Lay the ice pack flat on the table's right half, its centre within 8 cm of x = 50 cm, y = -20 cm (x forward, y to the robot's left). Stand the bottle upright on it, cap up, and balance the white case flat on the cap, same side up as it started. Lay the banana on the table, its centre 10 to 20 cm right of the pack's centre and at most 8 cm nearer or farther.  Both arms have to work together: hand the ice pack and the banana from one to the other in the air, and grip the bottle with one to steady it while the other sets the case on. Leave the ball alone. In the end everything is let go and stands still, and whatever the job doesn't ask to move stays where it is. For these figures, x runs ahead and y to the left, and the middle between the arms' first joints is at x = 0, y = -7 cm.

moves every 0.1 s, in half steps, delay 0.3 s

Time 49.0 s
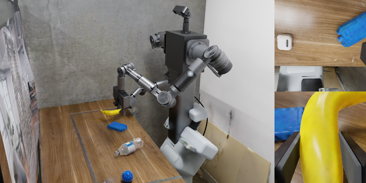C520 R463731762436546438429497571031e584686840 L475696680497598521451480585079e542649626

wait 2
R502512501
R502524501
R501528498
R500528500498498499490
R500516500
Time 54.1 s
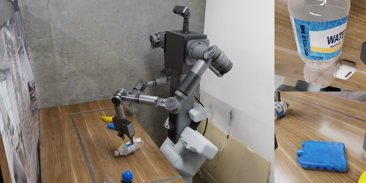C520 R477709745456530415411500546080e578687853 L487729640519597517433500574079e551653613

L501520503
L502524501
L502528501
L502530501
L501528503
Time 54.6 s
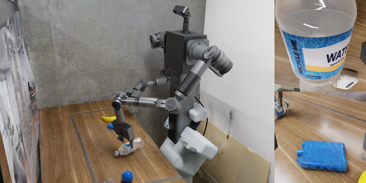C520 R477709745456530415411500546080e578687853 L487735640519597517433500574079e551655615

L502524501
L502512501
hold
L499500502500498500481
L500500500500498500481
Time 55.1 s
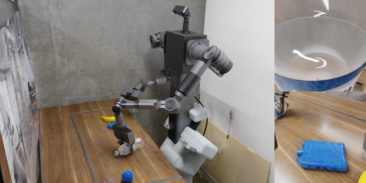C520 R477709745456530415411500546080e578687853 L487742640519597517433500574079e550655616

L500500500500500500493
L500500500500500500494
L500500500500500500494
L499468502500500500504
L499438504
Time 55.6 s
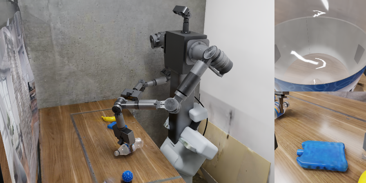C520 R477709745456530415411500546080e578687853 L487742640519597517432500574067e551655616

L494442511500502504500
L491454518499506508500
L487454540500512517500
L482448559502516524500
L480442576500520528500
L479436584500520530500
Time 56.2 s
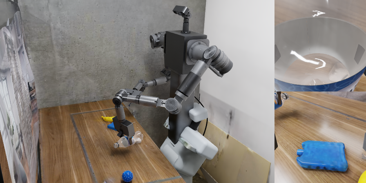C520 R477709745456530415411500546080e578687853 L486729644515597517435497576067e551655614

L480432589501522530500
L478432588501522530500
L478432588501522532500
L477432590501522532500e497518544
L489462552500514517500e497516535
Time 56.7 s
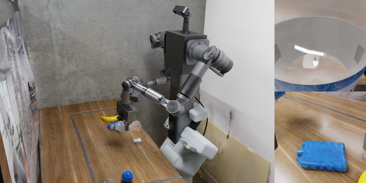C520 R477709745456530415411500546080e578687853 L480711666489598516455481587067e554659616

L501492522
hold
hold
hold
L499502504502502501500e502502501
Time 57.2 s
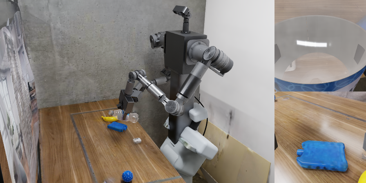C520 R477709745456530415411500546080e578687853 L477702678477596518467475591067e553661622

L494506515505506504500e506508502
L488512527507512509500e511514504
L485520541510520514500e517520506
L482524553512526519500e524526509
L480526561512528524500e527530512
L478526564513530528500e533534514
L481522568512532532500e537536516
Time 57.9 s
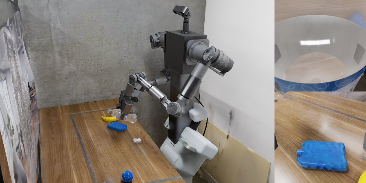C520 R477709745456530415411500546080e578687853 L473705686471592528482466593067e556665623

L482518570510532536500e541536517
L482512570511532540500e542536518
L486508567509528544500e547536517
L490504560507524545500e549536518
L497498554502522546500e548534520
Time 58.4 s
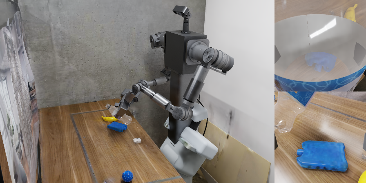C520 R477709745456530415411500546080e578687853 L465709706454573551529458586067e567674627

L500494547502520546500e548530520
L502490541500516545500e547528517
L505490532500510540500e543524516
L509488527499508536500e539520515
L510488519499506532500e536516513
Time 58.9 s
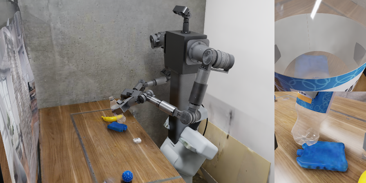C520 R477709745456530415411500546080e578687853 L462706720438545564561478576067e578683631

L510490514497504526500e528514510
L507494509497502518500e521510508
L506498507500500511500e513506505
Le506502502
hold
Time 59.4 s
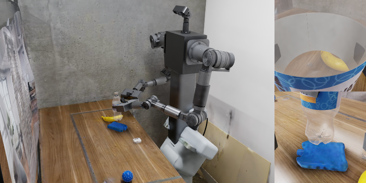C520 R477709745456530415411500546080e578687853 L464702725431528567569498572067e586687634

hold
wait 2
L500512500
L497524501
L497530501
L500526500
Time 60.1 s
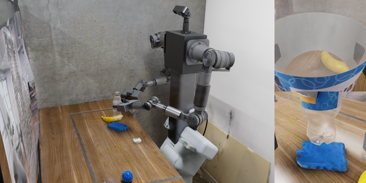C520 R477709745456530415411500546080e578687853 L464703726430525566569500573067e588687635

L500524500
L499524502
L497520501
L498516499e503502510
L500512500e504504512
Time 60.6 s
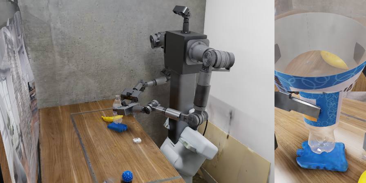C520 R477709745456530415411500546080e578687853 L464710726430526566569499573067e588687635

L498510499
L500514500
L500514500
L500508500
hold
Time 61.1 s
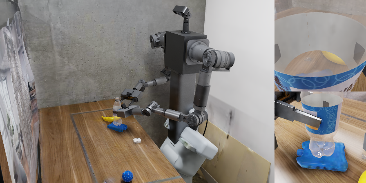C520 R477709745456530415411500546080e578687853 L464713726430526566569500573067e588687635

L500500500498500499514
L500500500498500499513
L501502498500500500505
hold
hold
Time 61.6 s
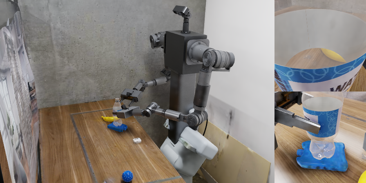C520 R477709745456530415411500546080e578687853 L464715726430527566569500572077e588687635

hold
L520480482
L540460462
L549456454
L550456452e560510477
L529474473e537506492
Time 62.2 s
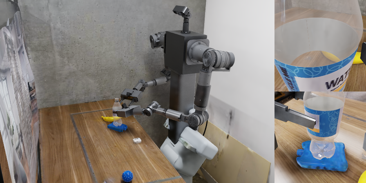C520 R477709745456530415411500546080e578687853 L466711724430526567569500572079e590688634

L507496492
hold
hold
hold
hold
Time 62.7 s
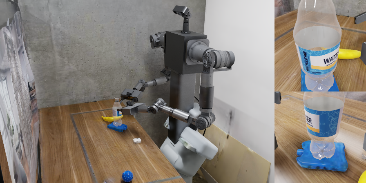C520 R477709745456530415411500546080e577687851 L474704717430526566569500572079e599689629

R479514477500504500500e487510472
R439538422501510498500e457524414
R422542371500510500500e435528371
R443518378e443518389
R477498436e473506447
R494492483
hold
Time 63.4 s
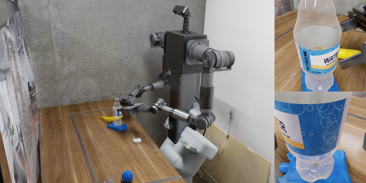C520 R465717729451531418414500551080e570691838 L474704717430526566569500572079e599689629

hold
hold
R500500500500500500482
R500500500500500500482
R500500500500500500493
R500500500500500500495
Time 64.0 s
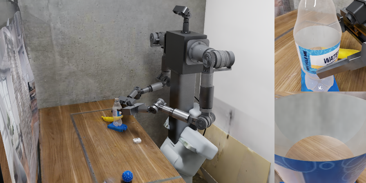C520 R464716724451530418414500551068e567691832 L474704717430526566569500572079e599689629

R500500500500500500495
R500500500500500500495
R500500500500500500505
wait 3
L502508494497502497500e496498492
L508530479490506492500e491492478
L516556457479512488500e488486457
L526574435470516484500e484478441
L537576413465520480500e480470428
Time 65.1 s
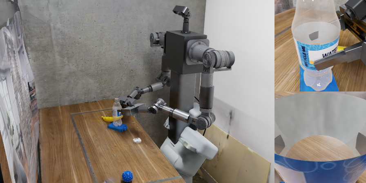C520 R464716724451530418414500551066e567691832 L475707716432529567570500571079e599689627

L550576399462526477500e478462421
L558564389463528478500e479458420
L560546384467528479500e482454423
L562528391471528481500e486454429
L555514403478524483500e488458440
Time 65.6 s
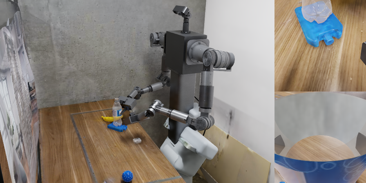C520 R464716724451530418414500551066e567691832 L487727696454560565584505555079e594682612

L543504424485518488500e493466455
L524500453490510492500e495478473
L507498481e497492490
L499498497
hold
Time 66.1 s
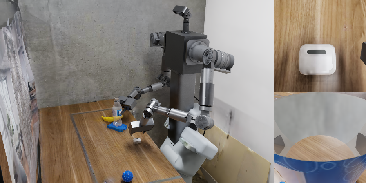C520 R464716724451530418414500551066e567691832 L502733672480579558594499533079e591672597

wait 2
L499510504500500500494
L495522507499498502494
L497526509
L498526510502498501500
L498518506
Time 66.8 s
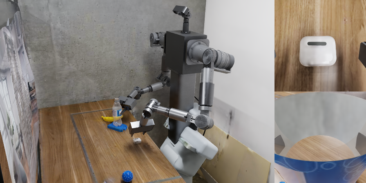C520 R464716724451530418414500551066e567691832 L502734671480579558594500534075e591672596

L500520506
L497524507
L500516504
L500510504
L499512504
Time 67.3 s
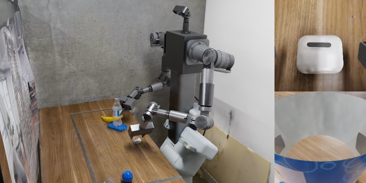C520 R464716724451530418414500551066e567691832 L501740673478579558594500535074e592674599

L501514503
L501514503
L501514503
L499514504
L499508502
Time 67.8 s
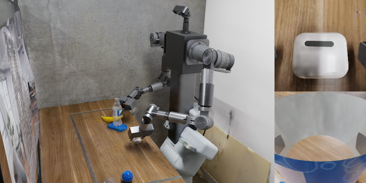C520 R464716724451530418414500551066e567691832 L500743674478579558594500535074e591675601

hold
L502500501500498500471
L500500500500498500471
L502502501500500500490
L500500500500500500494
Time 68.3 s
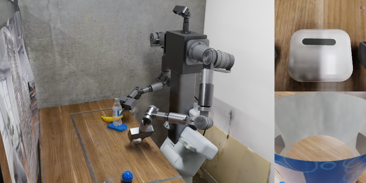C520 R464716724451530418414500551066e567691832 L500745674478579558594500535065e591675602

L500500500500500500494
L500500500500500500494
L500470500500500500504
L500440500
L498460499
L496490499
hold
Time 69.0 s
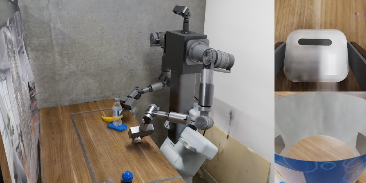C520 R464716724451530418414500551066e567691832 L501741675478579558594500535052e592675601

hold
L489486511e486500508
L459450540501498498500e453500527
L425402576503496497500e414494553
L403356607504494500500e385484574
L398324620503494503500e369468588
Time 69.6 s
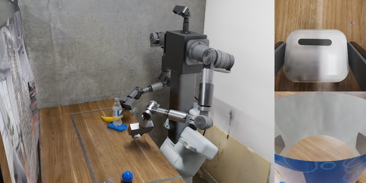C520 R464716724451530418414500551066e567691832 L499736676479579557593499536052e588673602

L410310622500494504500e369452594
L430320613500494506500e383444591
L453350591500496506500e410446575
L474402559e445462550
L490456526e479484522
